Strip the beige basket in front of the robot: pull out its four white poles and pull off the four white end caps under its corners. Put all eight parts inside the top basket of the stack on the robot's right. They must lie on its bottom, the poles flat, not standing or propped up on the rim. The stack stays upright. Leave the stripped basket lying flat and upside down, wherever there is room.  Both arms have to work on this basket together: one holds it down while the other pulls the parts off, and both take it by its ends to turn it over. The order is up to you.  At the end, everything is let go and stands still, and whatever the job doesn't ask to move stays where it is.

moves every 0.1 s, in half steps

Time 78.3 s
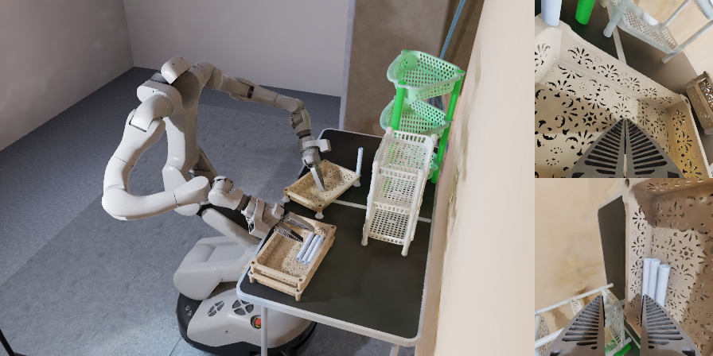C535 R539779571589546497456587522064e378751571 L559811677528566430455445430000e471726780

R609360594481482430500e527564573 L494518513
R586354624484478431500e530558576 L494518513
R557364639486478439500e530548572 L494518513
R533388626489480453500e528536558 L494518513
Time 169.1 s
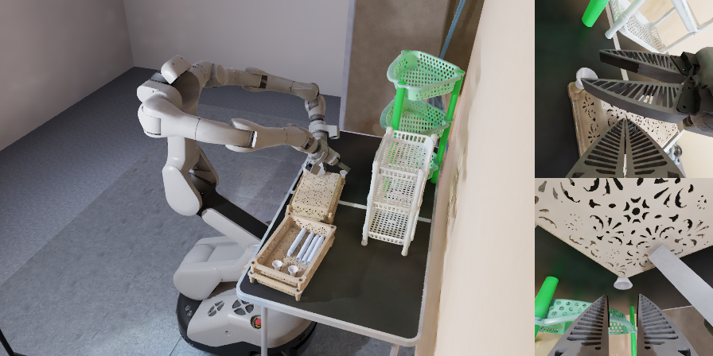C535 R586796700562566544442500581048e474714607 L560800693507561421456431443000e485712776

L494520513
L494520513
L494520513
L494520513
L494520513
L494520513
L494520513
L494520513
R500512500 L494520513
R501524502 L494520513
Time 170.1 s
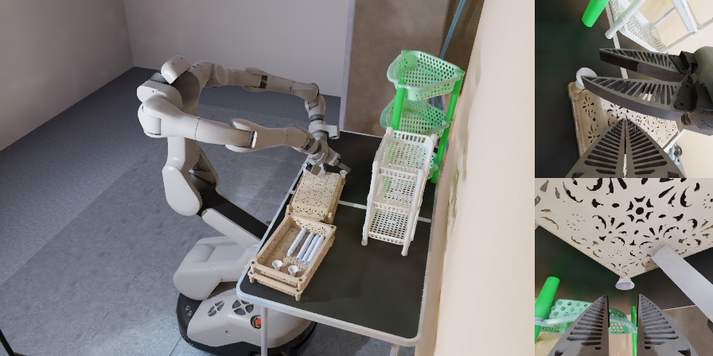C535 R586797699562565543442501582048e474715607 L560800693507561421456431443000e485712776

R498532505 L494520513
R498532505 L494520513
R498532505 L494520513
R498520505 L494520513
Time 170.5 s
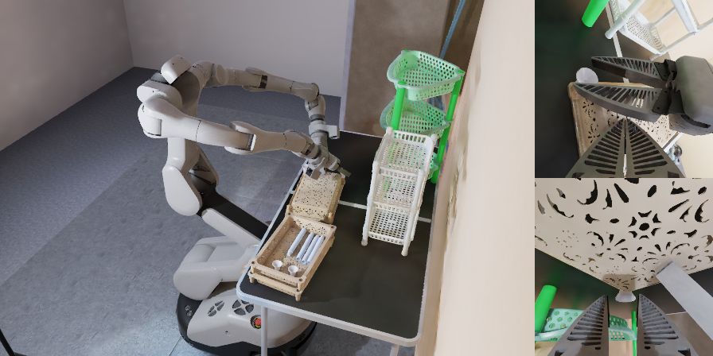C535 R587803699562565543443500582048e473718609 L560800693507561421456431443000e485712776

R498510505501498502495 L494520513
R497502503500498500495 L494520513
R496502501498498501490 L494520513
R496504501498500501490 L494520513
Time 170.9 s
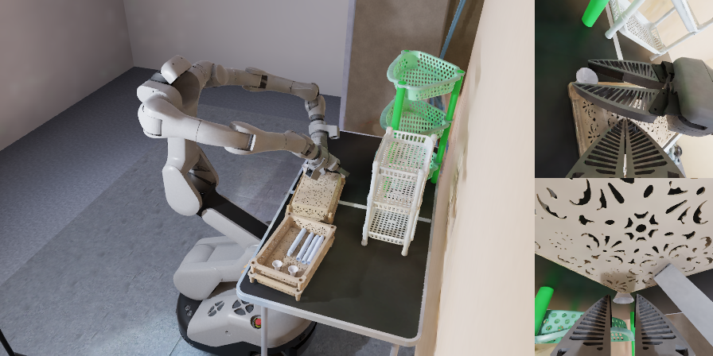C535 R586803700562565544442500581040e473719610 L560800693507561421456431443000e485712776

R500504500498500501490 L494520513
R498502501498500501490 L494520513
R497502499500500500490 L494520513
R497502499500500500490 L494520513
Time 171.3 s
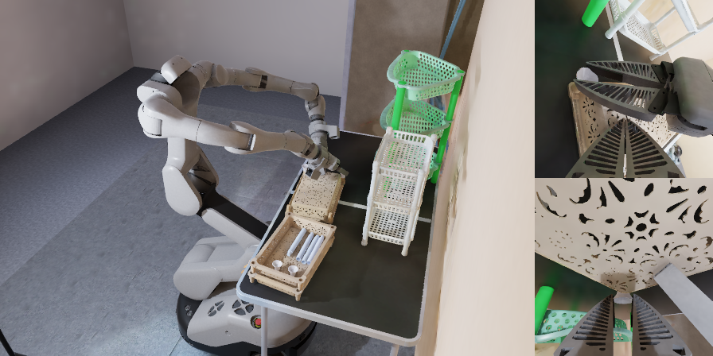C535 R586803700562566544442500581029e473719610 L560800693507561421456431443000e485712776

R498502501500500500495 L494520513
R500502500500500500495 L496520512
R500490500500500500495 L496520512
R500478500500500500505 L494520513
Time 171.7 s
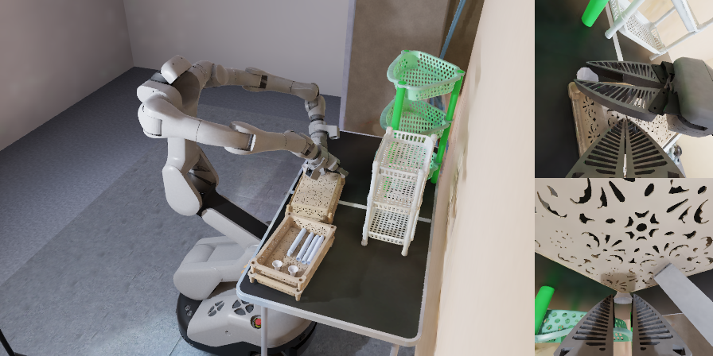C535 R586803700562566543442501581029e473718610 L560800693507561421456431443000e485712776

R498468501 L495520515
R501462502 L497520514
R503464501 L497518514
R503464501 L497518514
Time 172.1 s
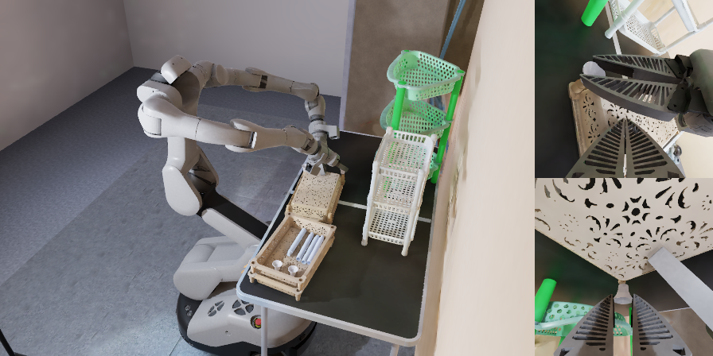C535 R586797700561566544442500581029e474715608 L560800693506561421456431443000e485712776

R504462499 L497520514
R504462499 L497520514
R504462499e502490493 L497520514
R504464499e502490495 L497520514
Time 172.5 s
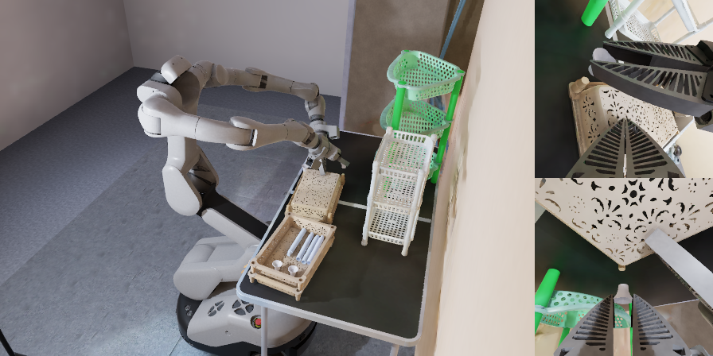C535 R586790700562565544442500581029e475712606 L560800693506561421456431443000e485712776

R501482496 L497518514
R501492497 L497518514
R504492499 L497520514
R502494499 L497520514
R503494501 L497520514
R503494501 L497518514
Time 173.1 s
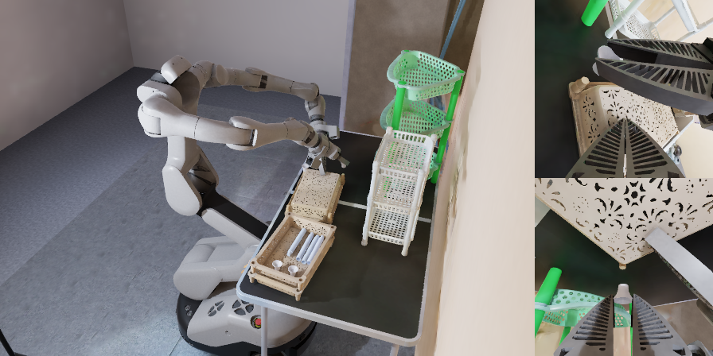C535 R586789700561566544442500581029e475712605 L560800693506561421456431443000e485712776

R503494501 L497518514
L497520514
L497520514
L497520514
L497518514
L497520514
L497520514
L497520514
R503500490e501498496 L497520514
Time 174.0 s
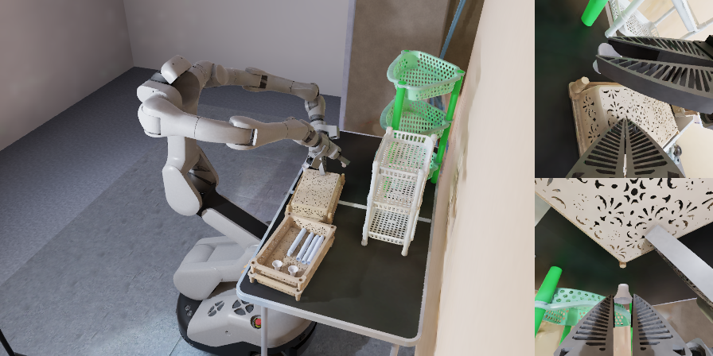C535 R586788700562566544442500581029e475711605 L560800693506561421456431443000e485712776

R509500465501506502500e500496483 L497520514
R516502426499514503500e497496463 L497518514
R523502387499522503500e492494443 L497518514
R524498355499526504500e487490424 L497520514
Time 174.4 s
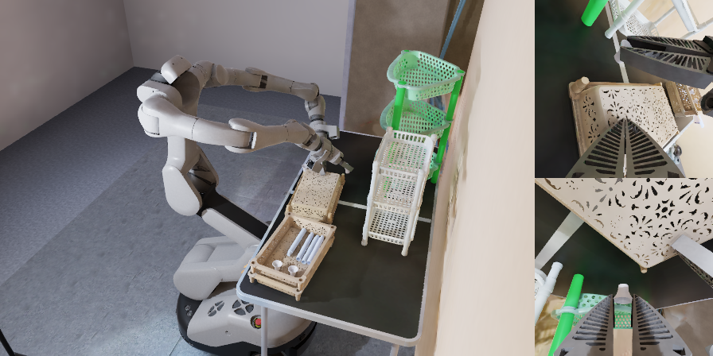C535 R589789684564567537451499587029e474710597 L560800693506561421456431443000e485712776

R521494324499532504500e479486408 L497520514
R512490300499538504500e469484396 L497520514
R499486281499540504500e456482390 L497520514
R485480271500544506500e444480386 L497518514
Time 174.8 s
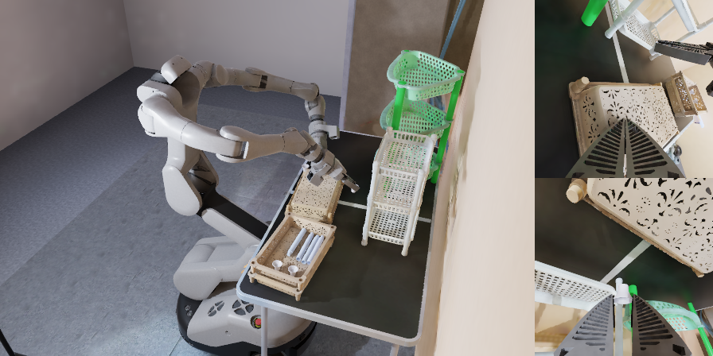C535 R589787645568571519475499597029e467707578 L560800693506561421456431443000e485712776

R465478264500546506500e432478389 L497518514
R442476266500546506500e417478390 L497520514
R421474271501548508500e405478398 L497520514
R405474286501546508500e399480409 L497520514
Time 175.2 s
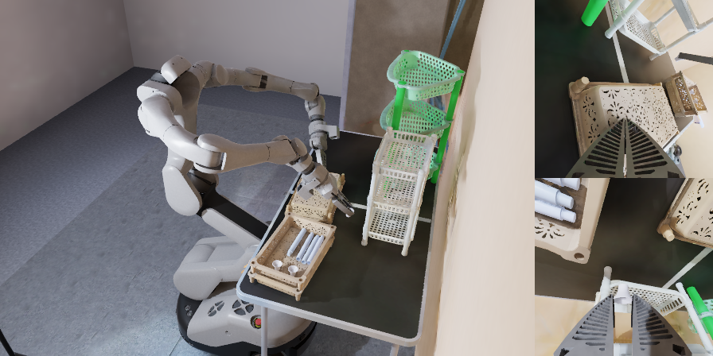C535 R578784606567575499503498600029e454703560 L560800693506561421456431443000e485712776

R392472303501544508500e392482420 L497520514
R381474324501542508500e388486432 L497518514
R377474349503540508500e389488447 L497520514
R375478373503536508500e393490458 L497520514
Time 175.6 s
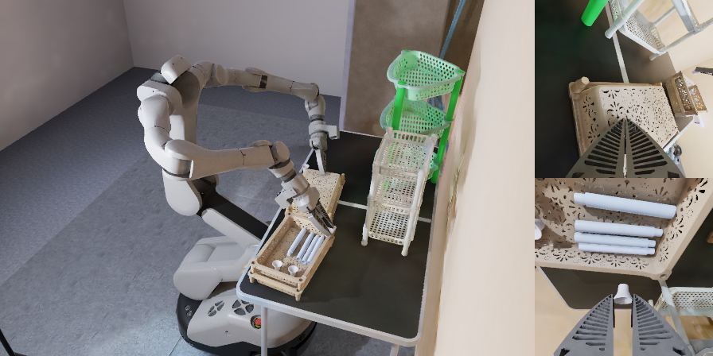C535 R555780572558579482531499595029e433700546 L560800693506561421456431443000e485712776

R383478396503532508500e402492470 L497520514
R396482419502526506500e416496480 L497520514
R414486438501522504500e429498487 L497520514
R436490457501516504500e449498493 L497518514
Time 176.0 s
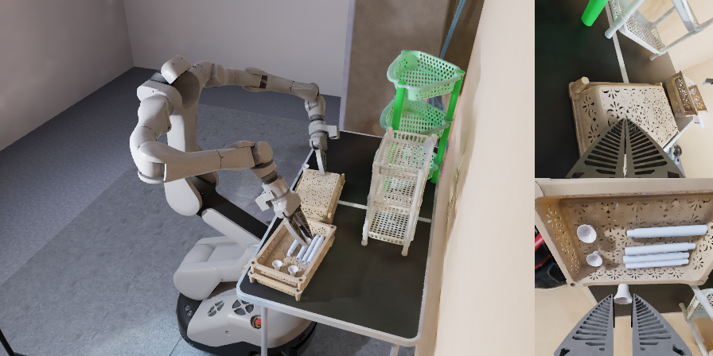C535 R532777555549582472548500587029e416699542 L560800693506561421456431443000e485712776

R461492476501510502500e469500496 L497518514
R485496488e487500498 L497520514
R495500498 L497520514
L497520514
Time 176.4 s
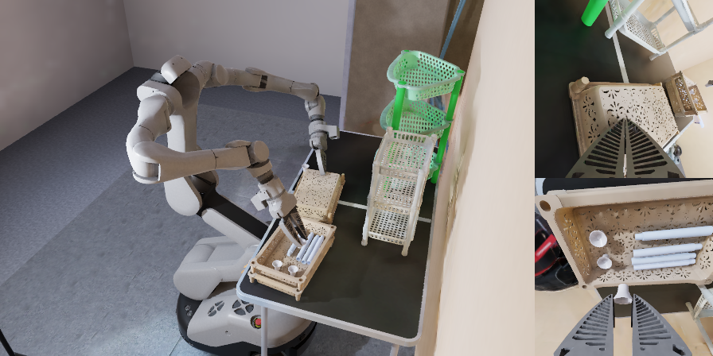C535 R529776552548583471551501586029e413699541 L560800693506561421456431443000e485712776

L497520514
L497518514
L497520514
L497520514
L497520514
L497520514
L497520514
L497520514
L497520514
L497520514
L497518514
R500512500 L497518514
R500524500 L497520514
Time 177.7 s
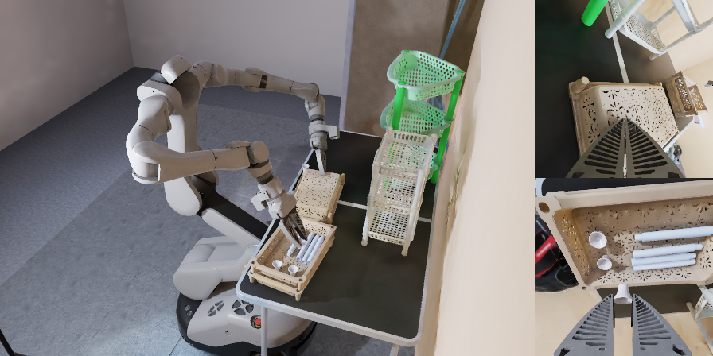C535 R529777552548583471551500586029e412699541 L560800693506561421456431443000e485712776

R500532500 L497520514
R500536500 L497520514
R500536500 L497520514
R500536500 L497520514
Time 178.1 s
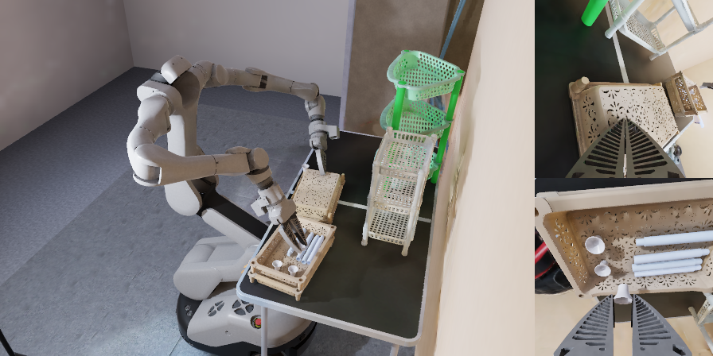C535 R529783552548583471551500586029e412701542 L560800693506561421456431443000e485712776

R500534500 L497518514
R500530500e504496501 L497518514
R500530500e504494501 L497520514
R511514496 L497520514
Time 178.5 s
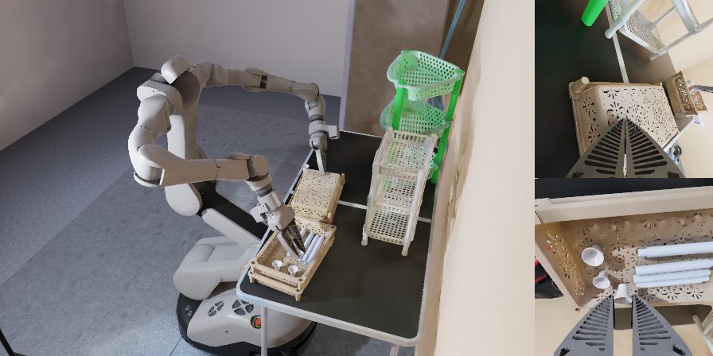C535 R528789553547583471551501586029e413701542 L560800693506561421456431443000e485712776

R509520497 L497520514
R502530499 L497520514
R500532500 L497520514
R500530500 L497518514
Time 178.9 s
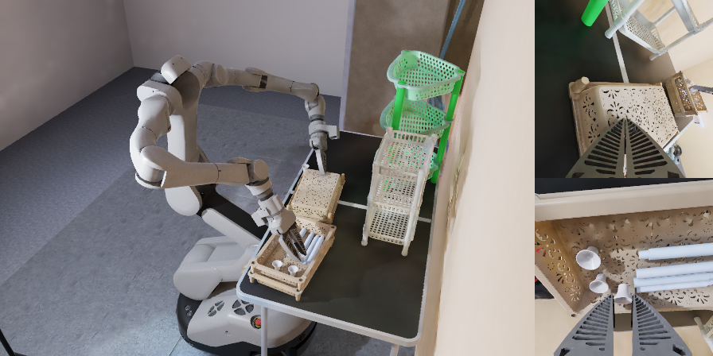C535 R529794552548583471551500586029e413703542 L560800693506561421456431443000e485712776

R500526500 L497520514
R498522501 L497520514
R500520500 L497520514
R500518500 L497520514
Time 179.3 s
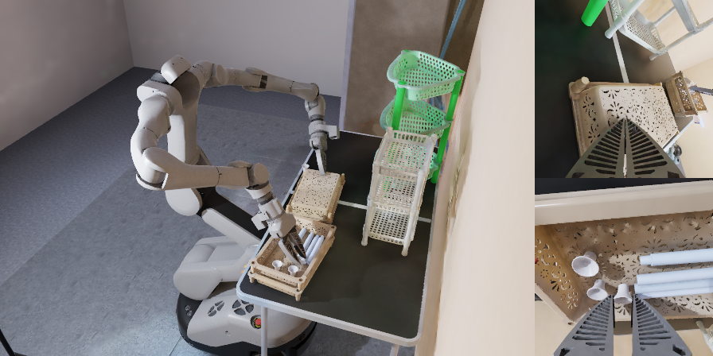C535 R529797552548583471551500586029e414704542 L560800693506561421456431443000e485712776

R500512500500500500514e504492501 L497520514
R500506500500500500514e504492499 L497520514
R510492498499500498510 L497520514
R506494500 L497520514
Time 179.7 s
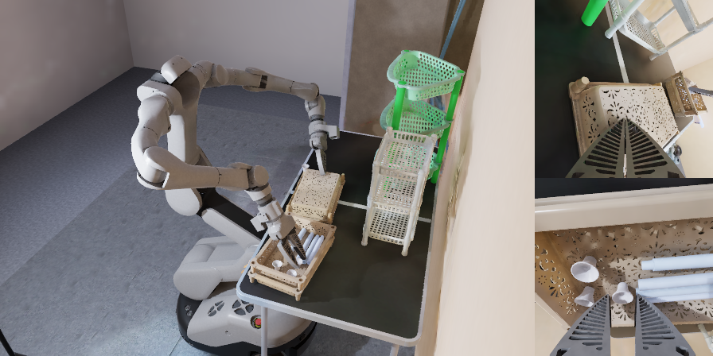C535 R528799552548583471552501586041e414703542 L560800693506561421456431443000e485712776

R504496501 L497520514
R504496499 L497520514
L497520514
R502488499 L497520514
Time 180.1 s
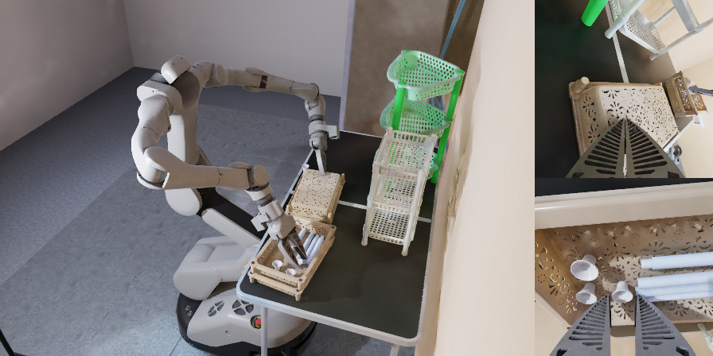C535 R529798552548583471552500586041e414703542 L560800693506561421456431443000e485712776

R500476500 L497520514
R498470501 L497520514
R498472501 L497520514
R498478501500498500508 L497520514
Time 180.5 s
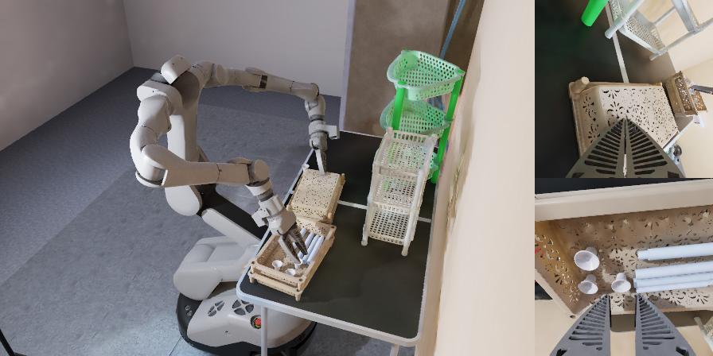C535 R529793552548583471552500586043e414701542 L560800693506561421456431443000e485712776

R497482499500498500508 L497520514
R497492499499500503505 L497520514
Re504490499 L497520514
L497520514
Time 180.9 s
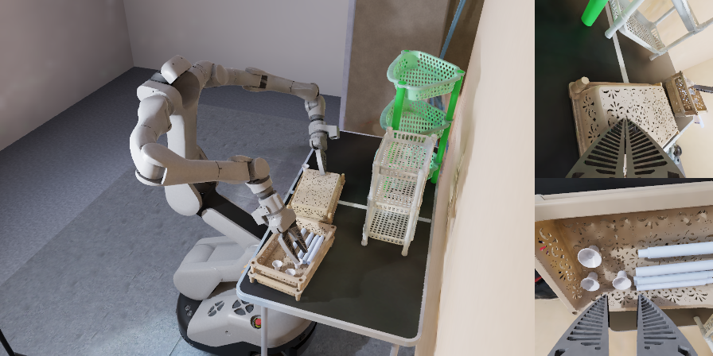C535 R529792552547583471551501586048e414700542 L560800693506561421456431443000e485712776

L497520514
L497518514
L497520514
L496520512
L497520514
L497520514
L497518514
L497520514
L497520514
L497520514
R506496511499494498500e500500500 L497520514
